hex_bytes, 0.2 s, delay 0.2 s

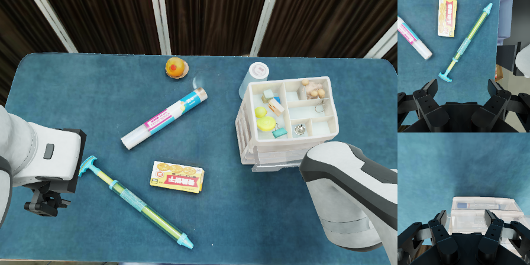R 327 708 166, -6 91 40, -99 0 -16, 66. L -247 534 104, 2 100 -1, -4 -1 -100, 85. Camera 847, 1 94 35, 100 -1 0

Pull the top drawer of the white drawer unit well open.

8487FF7E0800800800515800800800800800800005
